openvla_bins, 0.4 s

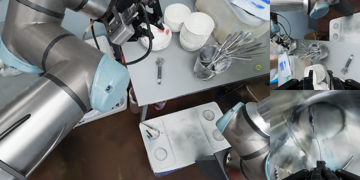R 805 -270 838, -21 -26 94, -95 30 -13, 3. L 51 -157 452, 67 7 74, -67 49 56, 30. Camera 756, 0 -39 -92

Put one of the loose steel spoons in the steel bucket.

129 127 100 128 128 128 123 128 128 128 128 128 128 88
